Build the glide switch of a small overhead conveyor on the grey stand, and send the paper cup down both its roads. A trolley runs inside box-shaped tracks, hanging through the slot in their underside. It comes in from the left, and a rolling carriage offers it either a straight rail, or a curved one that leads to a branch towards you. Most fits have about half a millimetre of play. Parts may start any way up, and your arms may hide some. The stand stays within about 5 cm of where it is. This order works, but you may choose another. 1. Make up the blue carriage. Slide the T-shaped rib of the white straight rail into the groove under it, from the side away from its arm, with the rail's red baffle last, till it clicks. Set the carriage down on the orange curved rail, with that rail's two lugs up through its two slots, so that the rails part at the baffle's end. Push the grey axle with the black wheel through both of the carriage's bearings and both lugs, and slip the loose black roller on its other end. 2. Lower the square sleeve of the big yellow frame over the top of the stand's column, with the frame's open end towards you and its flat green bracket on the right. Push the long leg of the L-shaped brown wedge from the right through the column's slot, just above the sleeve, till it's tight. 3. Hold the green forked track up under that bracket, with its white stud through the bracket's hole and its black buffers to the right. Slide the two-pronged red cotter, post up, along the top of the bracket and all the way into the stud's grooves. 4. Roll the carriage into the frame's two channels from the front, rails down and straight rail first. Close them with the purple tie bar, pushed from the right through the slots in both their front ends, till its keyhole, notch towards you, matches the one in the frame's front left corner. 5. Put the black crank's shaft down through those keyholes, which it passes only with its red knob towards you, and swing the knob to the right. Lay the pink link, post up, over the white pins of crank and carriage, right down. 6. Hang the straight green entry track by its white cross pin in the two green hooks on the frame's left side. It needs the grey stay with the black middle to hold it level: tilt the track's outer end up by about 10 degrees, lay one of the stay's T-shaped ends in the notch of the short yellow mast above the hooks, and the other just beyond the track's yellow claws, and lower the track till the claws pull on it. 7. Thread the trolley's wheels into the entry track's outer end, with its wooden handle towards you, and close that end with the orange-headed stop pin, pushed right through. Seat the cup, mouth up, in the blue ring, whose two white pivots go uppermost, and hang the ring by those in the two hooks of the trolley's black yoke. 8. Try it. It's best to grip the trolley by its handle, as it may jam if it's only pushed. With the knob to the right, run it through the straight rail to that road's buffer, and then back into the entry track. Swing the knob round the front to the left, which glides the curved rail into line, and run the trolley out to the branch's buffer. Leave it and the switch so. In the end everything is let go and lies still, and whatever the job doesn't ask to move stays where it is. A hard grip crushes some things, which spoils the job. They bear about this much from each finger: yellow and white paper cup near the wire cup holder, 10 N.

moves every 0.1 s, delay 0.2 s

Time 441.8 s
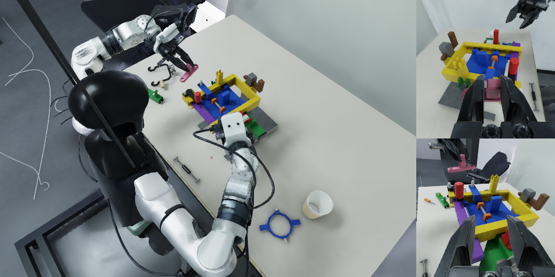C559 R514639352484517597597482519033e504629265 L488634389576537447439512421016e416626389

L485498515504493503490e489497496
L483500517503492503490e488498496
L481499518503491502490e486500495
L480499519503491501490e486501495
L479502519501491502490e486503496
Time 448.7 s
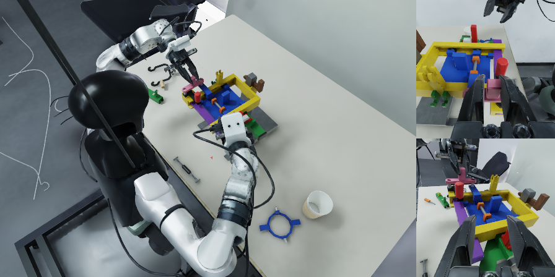C559 R514639352484517597597482519033e504629265 L492640381557540428421501439016e428638397

L499500498
hold
hold
hold
hold
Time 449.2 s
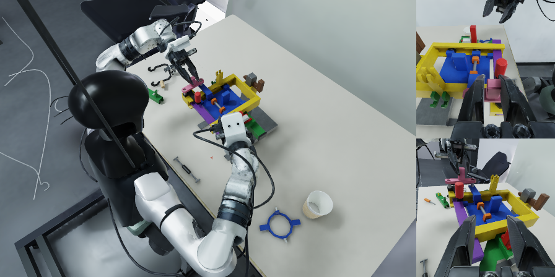C559 R514639352484517597597482519033e504629265 L492640381557540428421502439016e428638397

L499501500
L499502500501500500490
L499503500
L499503500
L499504500
L499504500
L499504500
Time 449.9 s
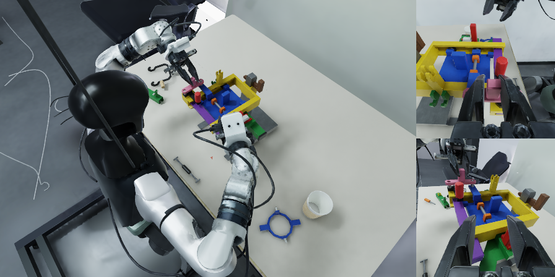C559 R514639352484517597597482519033e504629265 L492641381557540428421503439016e427638397

L499504500
L499505500
L499506500
L499505500
L499504500e497496499
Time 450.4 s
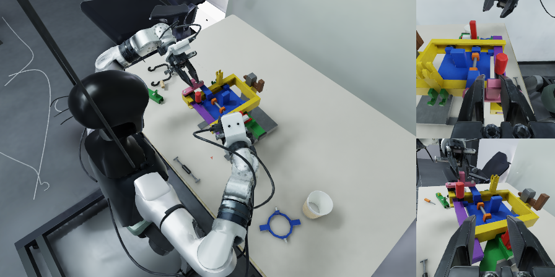C559 R514639352484517597597482519033e504629265 L492643381557540429421503438016e427638397

L500503500e497495499
L500504500
L500504500
L500504500
L500500500500500500490
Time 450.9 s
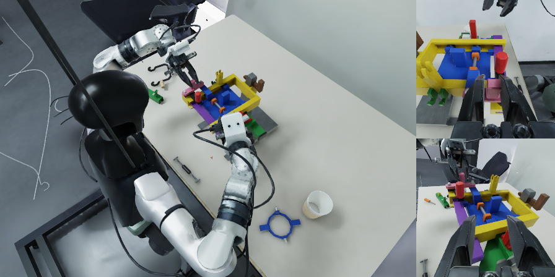C559 R514639352484517597597482519033e504629265 L492643381558540429421504439016e426638396

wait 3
L500501500500500500514
L500501500500500500512
L500500500500500500509
hold
hold
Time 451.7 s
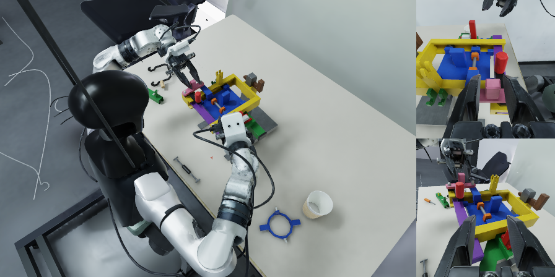C559 R514639352484517597597482519033e504629265 L492643381557540428421504439025e426637396

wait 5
L497493505
L494485509
L485490524505494502500
L477502538509488504500
L470520544513486507500
L469532541514487509500
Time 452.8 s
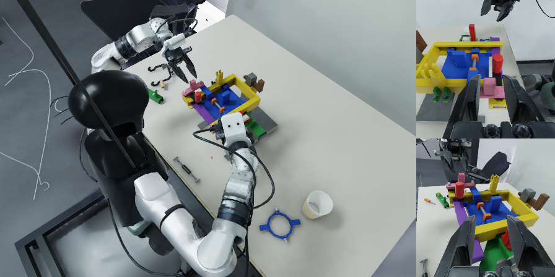C559 R514639352484517597597482519033e504629265 L487640386560544433424506436025e423635396

L464538539515487512514
L460538535516489513514
L456537529516492515508
L453535524516495517500
L454538523516496520500
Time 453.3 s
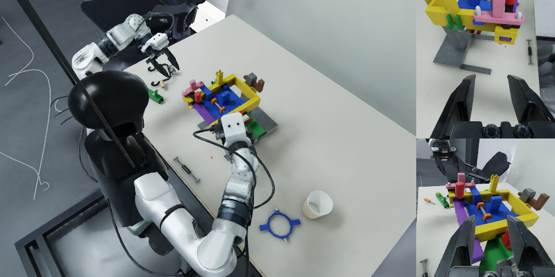C559 R514639352484517597597482519033e504629265 L470654403561566457436510424039e412634392

L457543522514496524500
L464550525514495528500
L469553528514494530500
L469553532516494532500
L466552535517494533500
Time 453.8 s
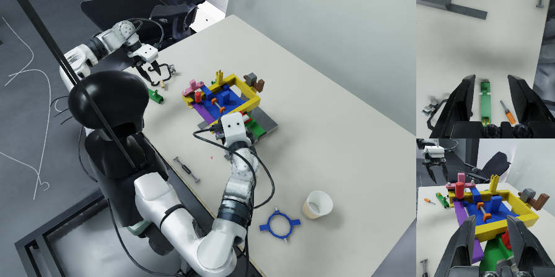C559 R514639352484517597597482519033e504629265 L453672413536590477438505422039e407633390

L462547539521496533500
L461543541523497533500
L468536534518497523500
L476532523511497514500
L484519513506497507500
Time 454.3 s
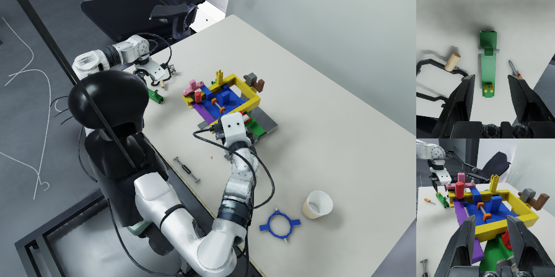C559 R514639352484517597597482519033e504629265 L442692427495600504438500422039e412638393

L490509507503498504500e503498501
L492502505502498503500
L492503502500498503500
L491504502500498503500
L493501503
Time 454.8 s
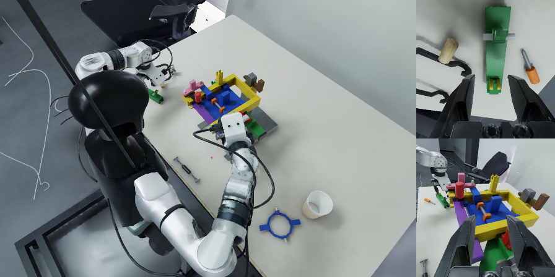C559 R514639352484517597597482519033e504629265 L439697429490599508438500421039e414639394

L496500503
L497500502
L498500501
hold
hold
